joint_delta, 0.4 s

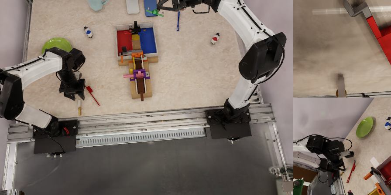R joints 20 106 101 -33 -66 19, 377 -101 314, -1 97 -25, 57 -20 -80, 13. L joints -29 92 51 -69 12 -28, 133 287 41, -39 -1 -92, 1 -100 1, 40. Camera -143 -11 912, 28 -2 -96, -8 -100 0

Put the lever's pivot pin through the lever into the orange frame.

R500500500500500500488 L486514457551497501501
